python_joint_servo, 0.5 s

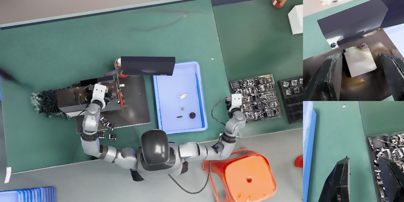R joints 2 -52 -51 -11 20 71 46, 240 -408 149, 76 -6 -65, -8 -100 0, 35. L joints -145 81 -78 22 -97 91 -10, 318 195 377, 71 -32 -62, -40 -91 1, 47. Camera -73 42 2013, 19 -3 -98, -14 -99 0
right.servo_j([0.031, -0.905, -0.898, -0.189, 0.355, 1.247, 0.810])
right.gripper.move(0.035)
left.servo_j([-2.534, 1.413, -1.359, 0.384, -1.684, 1.596, -0.181])
left.gripper.move(0.047)

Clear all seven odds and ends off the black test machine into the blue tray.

right.gripper.move(0.036)
left.servo_j([-2.599, 1.417, -1.464, 0.371, -1.746, 1.554, -0.172])
left.gripper.move(0.000)
